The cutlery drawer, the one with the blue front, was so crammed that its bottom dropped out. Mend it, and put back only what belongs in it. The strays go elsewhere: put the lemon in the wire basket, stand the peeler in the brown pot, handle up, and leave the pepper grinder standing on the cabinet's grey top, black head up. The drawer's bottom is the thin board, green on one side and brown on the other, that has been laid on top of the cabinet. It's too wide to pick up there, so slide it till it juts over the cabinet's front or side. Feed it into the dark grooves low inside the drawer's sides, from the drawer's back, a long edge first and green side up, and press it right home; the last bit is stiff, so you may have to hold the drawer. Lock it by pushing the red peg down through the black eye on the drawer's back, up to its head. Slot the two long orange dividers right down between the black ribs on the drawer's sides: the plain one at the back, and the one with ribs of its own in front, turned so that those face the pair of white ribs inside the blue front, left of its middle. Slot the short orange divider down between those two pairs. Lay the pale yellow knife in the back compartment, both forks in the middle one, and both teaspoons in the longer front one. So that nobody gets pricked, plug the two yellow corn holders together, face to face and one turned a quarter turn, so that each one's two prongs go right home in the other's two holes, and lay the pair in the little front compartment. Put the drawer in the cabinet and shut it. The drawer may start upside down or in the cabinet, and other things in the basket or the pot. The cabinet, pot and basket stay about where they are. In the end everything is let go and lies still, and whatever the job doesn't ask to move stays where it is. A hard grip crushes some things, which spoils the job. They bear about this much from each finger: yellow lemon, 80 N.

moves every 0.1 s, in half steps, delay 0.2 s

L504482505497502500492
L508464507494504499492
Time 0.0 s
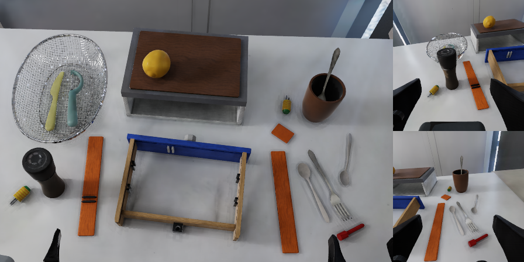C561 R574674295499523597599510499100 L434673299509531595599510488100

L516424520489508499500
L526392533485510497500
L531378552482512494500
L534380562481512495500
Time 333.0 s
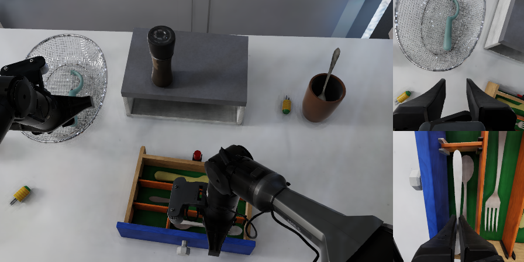C561 R515702307494599487516514598004 L441673354507593536596483524030

R507522502 L472548558483512514500
R506518501 L472548561483512514500
R506514501 L475538548486510511500
R507512499 L479530535488508510500
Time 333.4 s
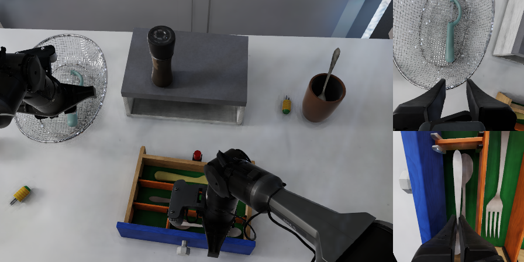C561 R515705307494599487517513598004 L438681365504596528598490519030

R507510499 L483522527491506508500
R507508499 L487512516494506505500
R507508499 L489506506495504504500
R507508499500500497514 L492502499
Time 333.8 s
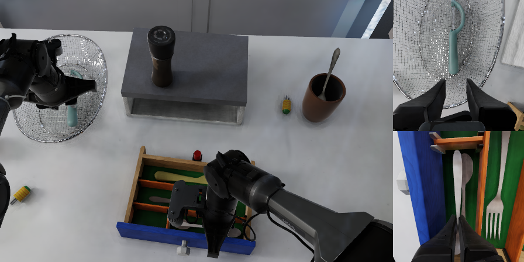C561 R515705307494599487517513598004 L435686371501597523599495516030

R507508499500500497508 L494500499
R507508499 L494500499
R506506501 L494500499
R507506502 L494502499
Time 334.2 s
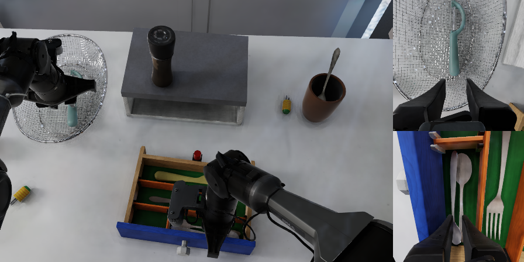C561 R515706307494599487517513598012 L435686372501597522599495515030

R506506501 L493502498
R506506501 L495502497
R507490502503500500500 L496502498
R507476502 L496502498
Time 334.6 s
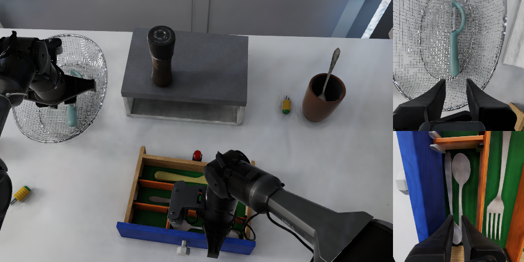C561 R515706307494599487517514598012 L435686372501598522599496514030

R508448507508502504500 L496502498
R510422512512504508500 L496502498
R510428512512504508500 L496502498
R519432523513510507500
R526432533515516509500
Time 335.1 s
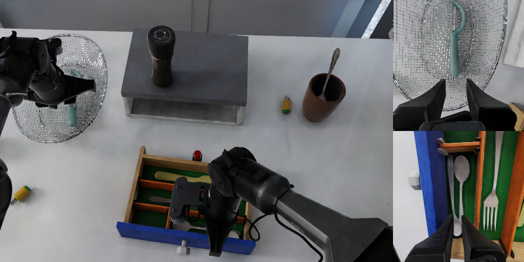C561 R515699307491599490516511598012 L435687372501598522599496514030

R540438550516526507500
R550446562518534509500
R558460569516540507500
R560470572518542506500
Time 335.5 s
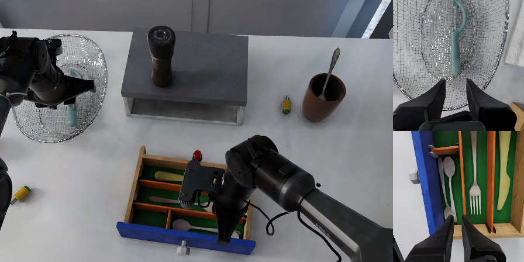C561 R519691312486599497525506597012 L434687372500598521599497514030

R544478555514532504500
R543478557515532506500
R548476564518536506500
R541478554515530506500
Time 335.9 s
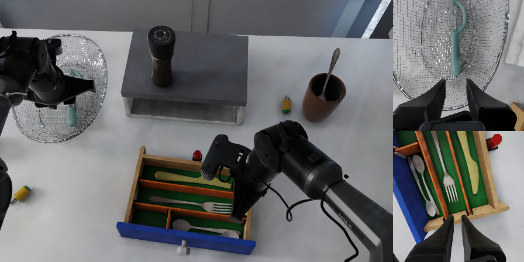C561 R527688321484599505544502590012 L434687372500598521599497514030

R543476557517532505500
R548474564518534506500
R539474556517528505500
R544472562518532506514
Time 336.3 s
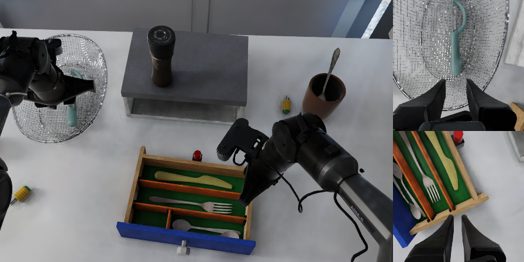C561 R533686328484598513558499581012 L434687372500598521599497514030

R550472565518536506514
R542476556515530506507
R546478561517532505500
R551480567517536505500
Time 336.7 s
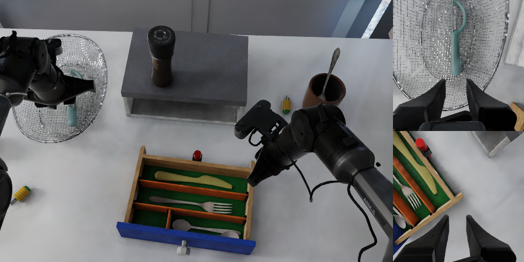C561 R539684337484596522572496570025 L434687372500598521599497514030

R542484556514530504500
R548482559514532504500
R551482564514536504500
R544484555512530503500
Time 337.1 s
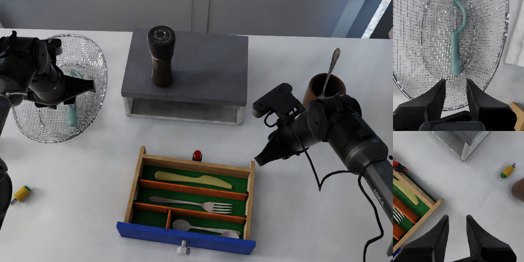C561 R546682345486594530582494556025 L434687372500598521599497514030

R548482559514532504500
R554480564517536505500
R545482553514530504500
R549480558515532503500
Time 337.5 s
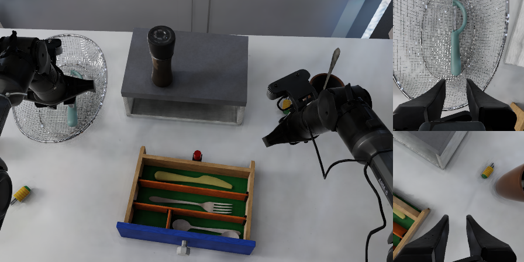C561 R552680353489592537591494541025 L434687372500598521599497514030

R554480564517536505500
R545482553514530504500
R551480557514532504500
R554478564517536505500
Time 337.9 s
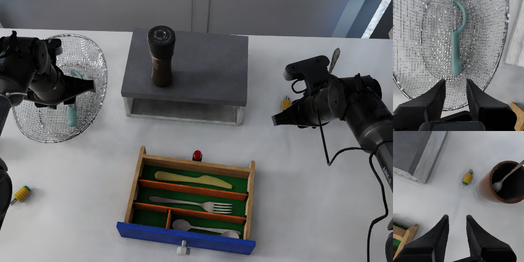C561 R559679361494590544597495524025 L434687372500598521599497514030

R545480553514530504500
R548480554514532504500
R549478555514530504500
R547478552512530503500
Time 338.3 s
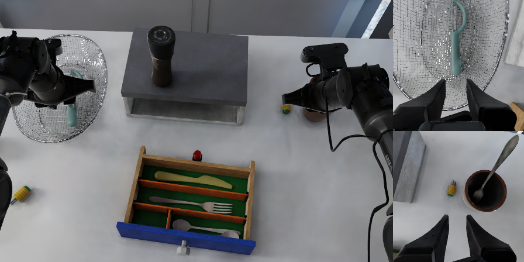C561 R565677370499587549600497507025 L434687372500598521599497514030

R545482543512528503500
R539484536511524501500
R535486531508520501500
R531484529508516501500
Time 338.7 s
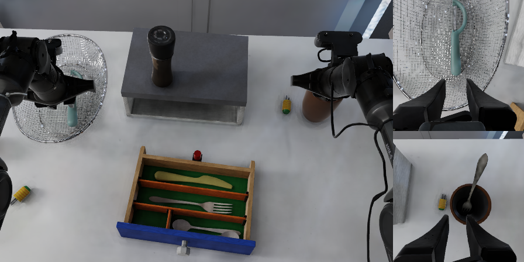C561 R570676377505585553600499492025 L434687372500598521599497514030

R527484524508514501500
R523488520506512501500
R522488518504512499500
R524488517504512499500
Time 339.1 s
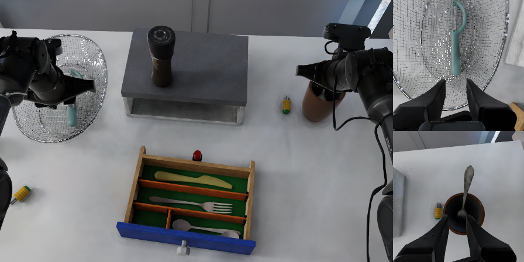C561 R574675381508583555599501484025 L434687372500598521599497514030

R525488516504512499500
R523490512504510499500
R518490509504506499500
R514492504
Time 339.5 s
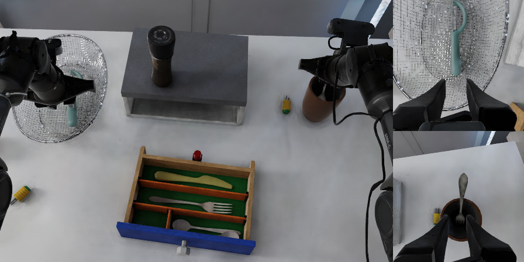C561 R575674384510583555598501479025 L434687372500598521599497514030

R511490504
R511490504
R511490504
R511490504
R511490504
R508490504
R505492503
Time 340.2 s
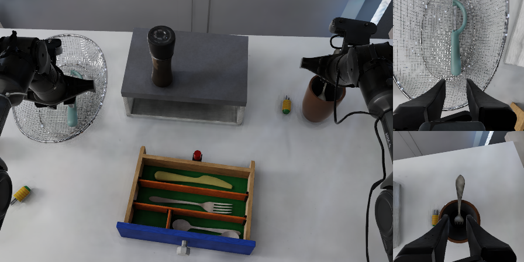C561 R576674384511582555598502478025 L434687372500598521599497514030

R503494503
R503494503
R503494503
R500494503
R500494503
R500494503
R500494503
R500494503
R500496503
R500496503
R500496503
R500496503
R500496503
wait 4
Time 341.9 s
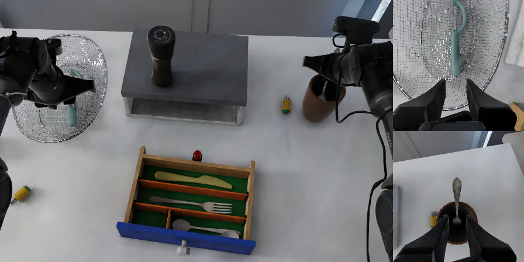C561 R577673385512582556597501477025 L434687372500598521599497514030

hold
R501508504
R502518512
R506542526
R507564538501500502500
R509566537
R507558531
R505536519
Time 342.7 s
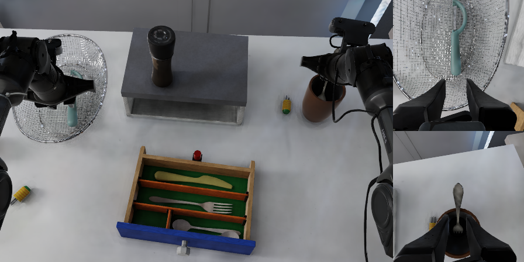C561 R578679389512581557597502478025 L434687372500598521599497514030

R503520513
R502510506
R501506504
R501506502
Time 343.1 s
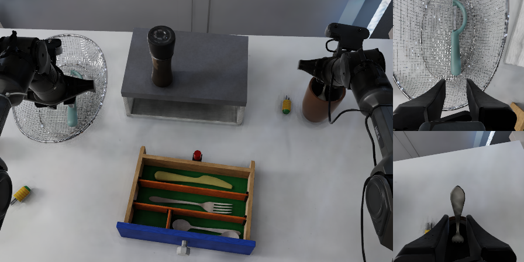C561 R579685392512581558597502478025 L434687372500598521599497514030

R500506500
R502508499500500500476
R502508499500500500476
R500508497497500500489
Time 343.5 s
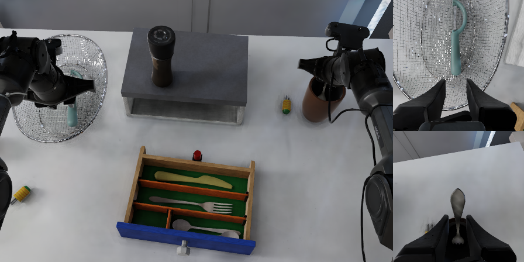C561 R579685393512581558597502478018 L434687372500598521599497514030

R502510496497500500492
R502510496497500500492
R501510494497500500492
R501498494
R501484494
R501454494500500500492
R501426494
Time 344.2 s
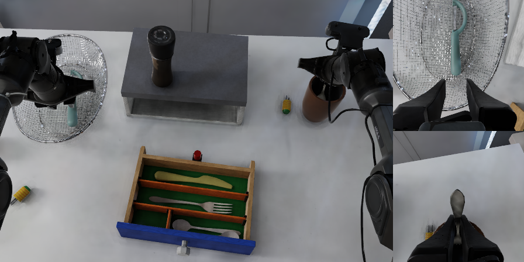C561 R579684393512580559597502478009 L434687372500598521599497514030

R501404492503500500492
R498392488
R497394487504498502492
R496402485
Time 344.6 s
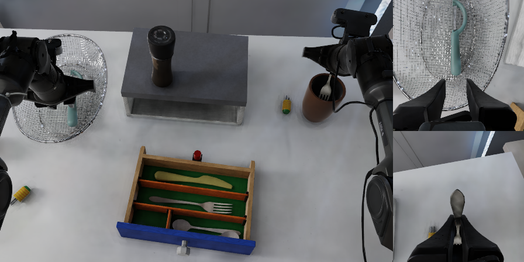C561 R579674394513579560597502477009 L434687372500598521599497514030

R494426487
R496448488498498501492
R495480491
R497502493
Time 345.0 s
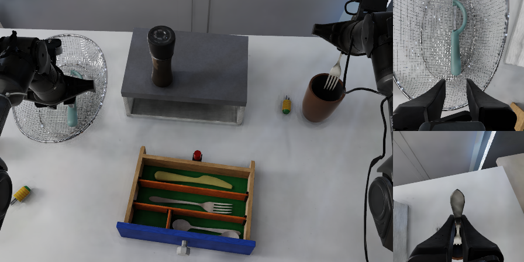C561 R579657393513577563597503477009 L434687372500598521599497514030

R497512493496498501492
R495514494
R496512495
R495506497
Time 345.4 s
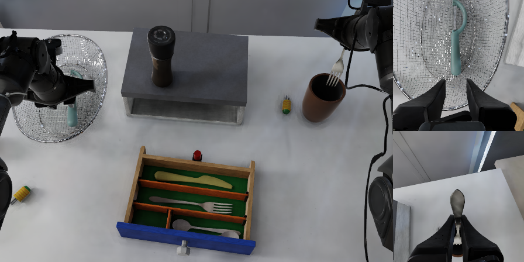C561 R579655393513577563597503477009 L434687372500598521599497514030

R495502497
R495504497
R495502497
R495502497
R495504497
R495504497
R495504497
R495504497
R496504495
R495502497
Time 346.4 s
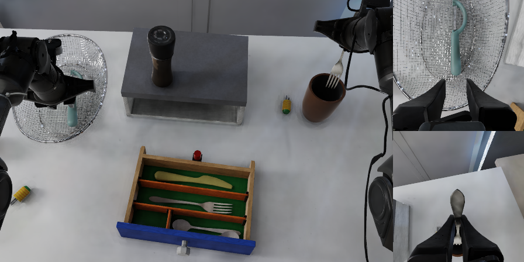C561 R579656393513577562597503477009 L434687372500598521599497514030

R496500498
R496498498
R496498498
R496498498
R496498498
R496498498
R496498498
R496498498
R497498497
R484492500502500506492 L498510501
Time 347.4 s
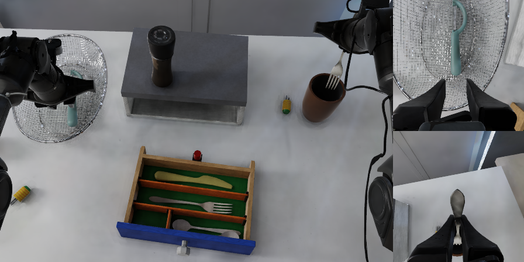C561 R579657393513577562597503477009 L434687372500598521599497514030

R473488504504502512492 L500518503498498501500
R444482504508506522492 L499540506
R420476505511510532492 L498560510496496501500
R427478505511508530492 L500554510
R421478497508510532492 L501560507
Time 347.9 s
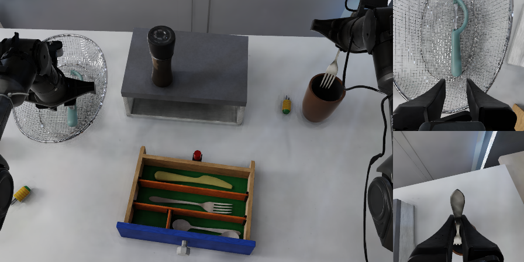C561 R576656393509577563596509475009 L434690372500598520599497514030

R416480491506512536492 L501562507497496500500
R430488489502512532492 L501552507
R426494485499512534492 L501554507
R420498480497512538492 L501554507497496500500
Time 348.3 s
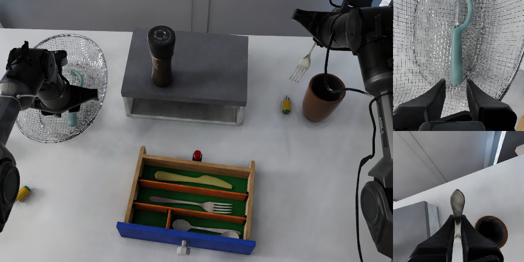C561 R563653393500575566592526470009 L434699373499598518599498516030

R431498481497510531492 L502546506
R426500475493512533492 L501538504
R423504467492512535492 L502532506
R436504472493512529492 L502522506
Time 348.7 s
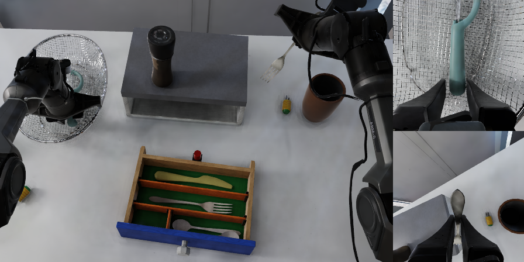C561 R552653391492576565584541463009 L433707374499599516598498518030

R432506467489512532492 L501518502
R429510462486514534492 L502516499
R441510465488512530492 L502514499
R437514460485514530492 L503512497
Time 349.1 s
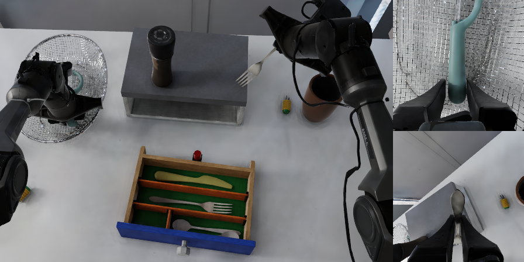C561 R542654386484577562573551455009 L433710375499599516598498518030

R434516453483514529492 L503512497
R445514460484512525492 L502512496
R444518455483514527492 L502512496
R440522448481516528492 L502512496
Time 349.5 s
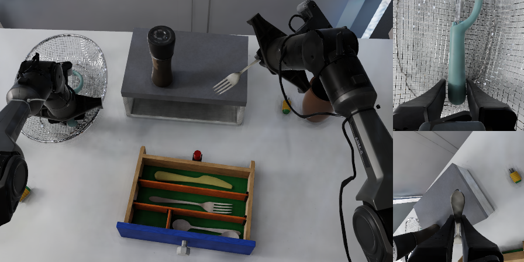C561 R533657380477579557561557445009 L433710375499599517598498518030

R451518455483514524492 L502512496
R450522450479516525492 L502512496498500501469
R448524444476516524492 L502512496498500501469
R457522450479514522492 L503510495497500500477
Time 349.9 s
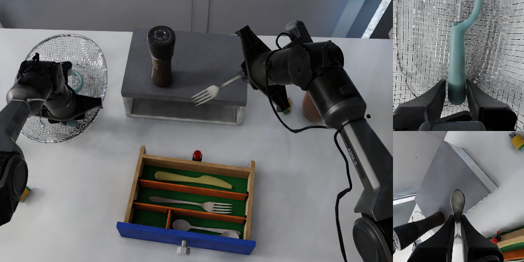C561 R525660373471581551549558435009 L433710375499599517598498518026

R456526445478516520492 L501510494497500500477
R454530439475518520492 L501510494498500501477
R462526449478516518492 L503510495
R462530443475518517492 L503512495
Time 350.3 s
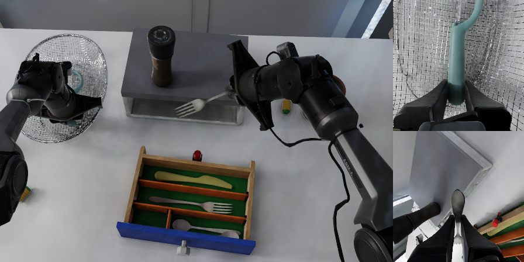C561 R519664365467583544537555425009 L433710375499598517598498518023

R460534437472518520492 L501510494
R466528445475516517492 L501510494
R468532441474518516492 L501502494
R467534434470520514492 L501492494
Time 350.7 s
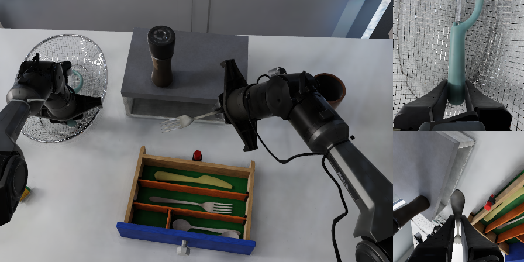C561 R513669356463586536524547415009 L433710376499598518598498518023

R472530443476518512492 L501490494
R473534437473520511492 L502466493
R473538432470520511492 L501442492
R478534441472518510492 L501436494
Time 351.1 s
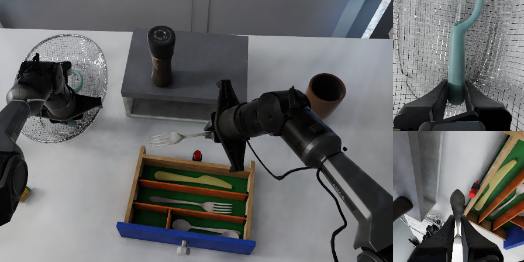C561 R509675347461588528512536407009 L433710375499598517598498518023

R480536437471520508492 L501422502
R482540430468522508492 L504416505
R484534438472520507492 L503428503
R486542437474520506492 L503438500
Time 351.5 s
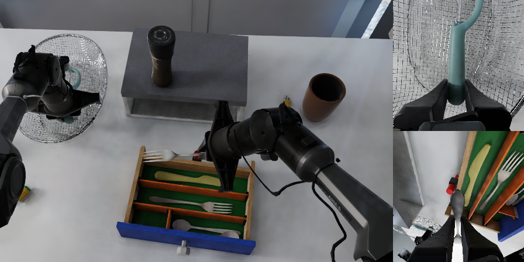C561 R507681339460589520501522403009 L433703374498599515598499518023

R486550434473520504492 L503448500
R490538452478516502492 L503460500
R493546459481512502492 L501468502
R494556467484510503492 L501474502
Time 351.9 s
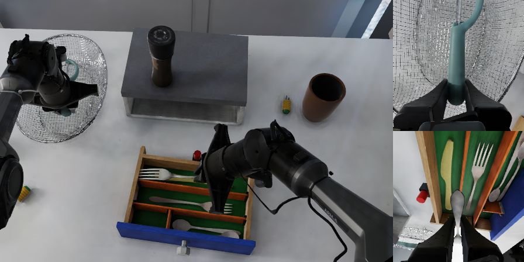C561 R505688329460591512491509401009 L433696374498599515598499518023

R496572473487508500492 L501476502
R497580480490504500492 L501480502
R497572487493500498492 L501488502
R498560488 L503496500
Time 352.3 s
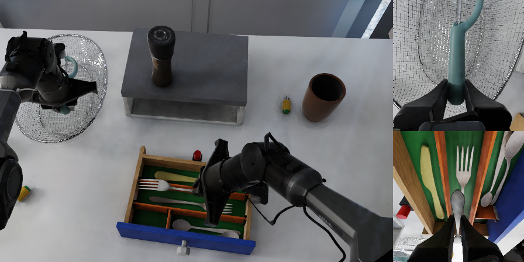C561 R505695326459591509484503401009 L433694374498599516598499518023

R498544488
R498534488
R500524487
R500520487494498499492
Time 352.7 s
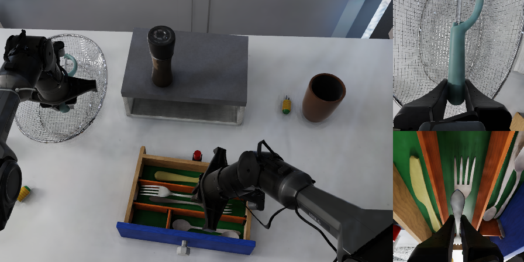C561 R505702326460591509484503401009 L433693375498599516598499518023

R499516486494498499492
R500516484493500498492
R502516486493500498514
R502516486493500498508
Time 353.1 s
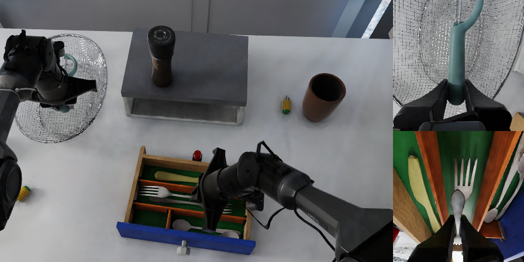C561 R504703326459591509484503401009 L433693375498599516598499518023

R502516486493500498505
R502516486493500498500
R502516486493500498500
R502516486493500498500
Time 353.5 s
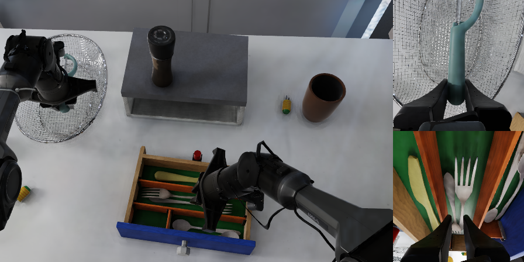C561 R504703326459591509484503401017 L433693375498599516598499518023

R506500485493500498500
R510482484493500498500
R513462484493500498500
R517450486
R515448490
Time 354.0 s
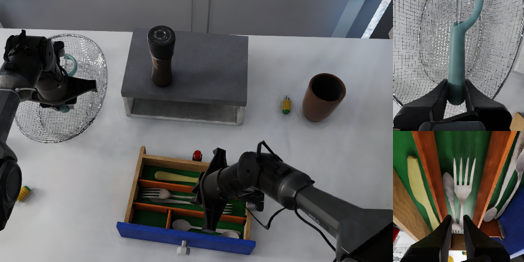C561 R505702325459591509484502401017 L433693375498599516598499518023

R513454494
R510460497
R509468495
R507472497
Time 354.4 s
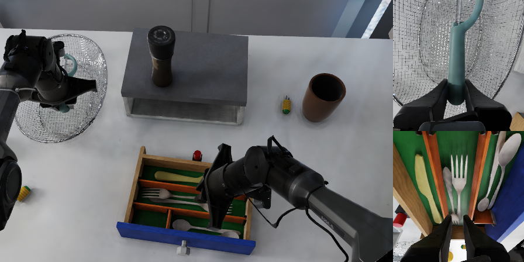C561 R506695324459591508483501401017 L433693375498599516598499518023

R507476497
R507476497
R507476497
R507476497
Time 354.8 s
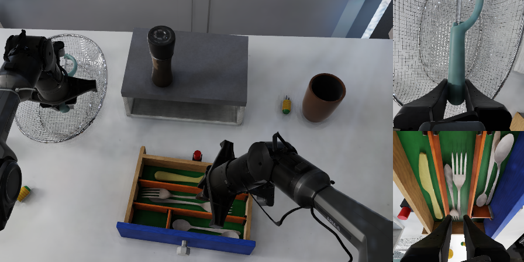C561 R507692324459591508484501401017 L433693375498599516598499518023

R506480498
R506486498
R505490496
R503492497
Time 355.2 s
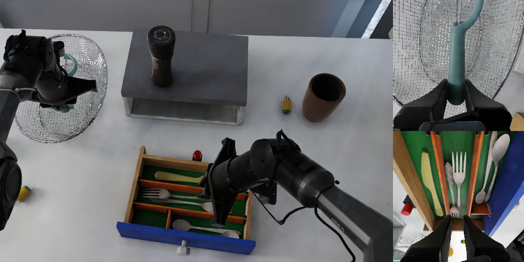C561 R508689324459591508484501401017 L433693375498599516598499518023

R503492497
R503492497
R503494497
R503494497
R503494497
R503494497
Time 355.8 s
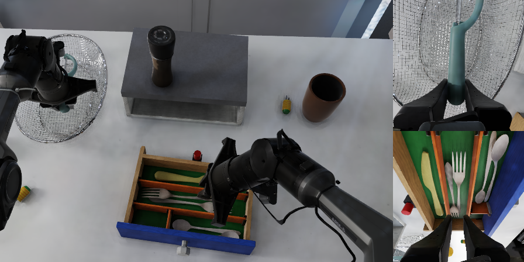C561 R508689324459591507484501401017 L433693375498599516598499518023

R504494499
R504496499
R502496499
R502496499
R502496499
R502496499
R502496499
R502496499
R502496499
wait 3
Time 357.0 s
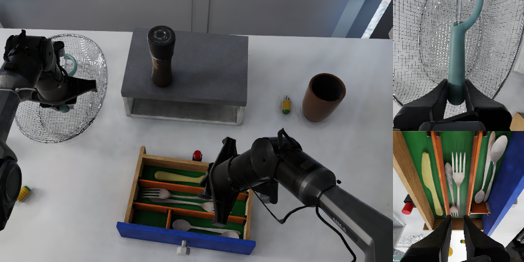C561 R508688324460591507484500401017 L433693375498599516598499518023

hold
R506500511506500498526 L512496490501502494490
R509502521513500497526 L525494477500504490490
R516504536521502494514 L546490461499508483490
R522506549529502492500 L565490450500510477490
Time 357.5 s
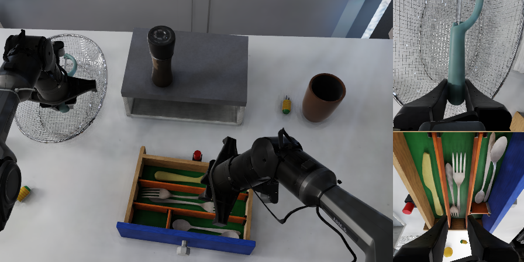C561 R508688324460591507484501401034 L434692374499599516598498518023

R525508554531502491500 L576490447501510476490
R527508553531502491500 L580490446503510475490
R526506551531500491500 L577490446502510473490
R526504551532500489500 L577490446502510473490
